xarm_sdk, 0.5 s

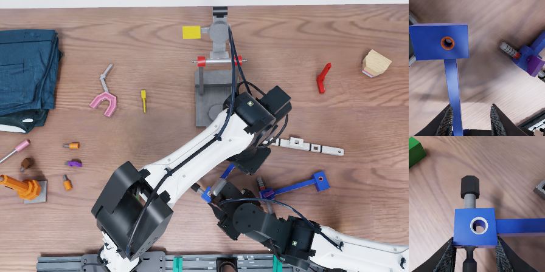R 150 28 76, 49 62 -61, 78 -63 -1, 31. L 231 -31 121, -6 -6 -100, -63 -77 9, 29. Camera 22 55 891, 33 0 -94, -1 -100 0
right.set_servo_cartesian([149.6, 27.9, 75.6, -179.1, -52.3, 50.5])
right.set_gripper_position(288)
left.set_servo_cartesian([230.7, -30.9, 120.5, 175.0, 0.5, -39.4])
left.set_gripper_position(272)

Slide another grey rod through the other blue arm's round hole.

right.set_servo_cartesian([151.3, 29.3, 76.5, -179.6, -52.3, 50.6])
right.set_gripper_position(192)
left.set_servo_cartesian([241.0, -18.5, 114.3, 180.1, 0.2, -39.2])
